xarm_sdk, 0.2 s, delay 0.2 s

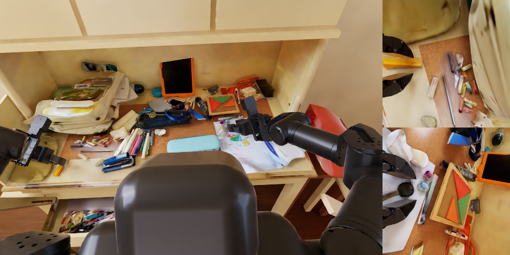R 664 -215 15, 68 36 -64, 47 -88 0, 40. L 491 513 34, 34 -11 -93, -30 -95 1, 30. Camera -65 -8 803, 68 -1 -74, -4 -100 -3
right.set_servo_cartesian([663.7, -214.6, 14.6, -179.8, -50.2, 27.7])
right.set_gripper_position(361)
left.set_servo_cartesian([491.2, 512.7, 34.1, 179.6, -21.0, -17.5])
left.set_gripper_position(266)

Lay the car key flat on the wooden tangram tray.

right.set_gripper_position(360)
left.set_servo_cartesian([494.7, 517.4, 20.8, 179.6, -20.9, -17.2])
left.set_gripper_position(261)
